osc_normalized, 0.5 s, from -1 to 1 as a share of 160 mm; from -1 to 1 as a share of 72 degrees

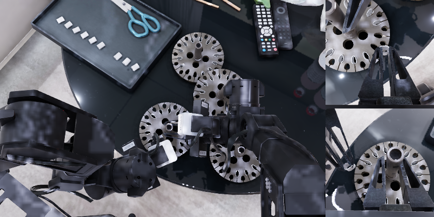R 326 87 88, -36 80 -48, 83 51 22, 17. L 266 66 68, 66 -26 -71, -50 -85 -16, 8. Camera 142 -25 777, 29 21 -93, 58 -82 0

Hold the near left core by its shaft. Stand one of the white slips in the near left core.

[0.000, 0.000, 0.000, 0.000, 0.000, 0.000, 0.84, 0.059, -0.009, -0.056, 0.031, -0.012, -0.035, 0.96]
